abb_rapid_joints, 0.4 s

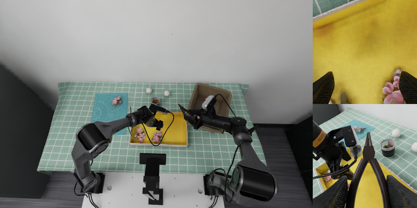R joints -12 75 -37 76 63 -102, 282 -168 215, 46 77 -44, 78 -59 -22, 46. L joints -46 110 -72 6 42 -28, 300 17 61, 23 -8 -97, -37 -93 -1, 77. Camera -91 -25 926, 52 2 -86, 2 -100 -1
T_ROB_R: MoveAbsJ [-12.5,74.8,-37.1,75.8,62.5,-101.7], vmax, fine, tool0;
T_ROB_R: g_MoveTo 46.0;
T_ROB_L: MoveAbsJ [-45.5,109.8,-72.3,5.7,42.4,-27.6], vmax, fine, tool0;
T_ROB_L: g_MoveTo 77.4;

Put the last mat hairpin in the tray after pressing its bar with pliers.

T_ROB_R: g_MoveTo 29.7;
T_ROB_L: MoveAbsJ [-34.8,112.0,-77.3,2.2,45.3,-15.6], vmax, fine, tool0;
T_ROB_L: g_MoveTo 78.1;
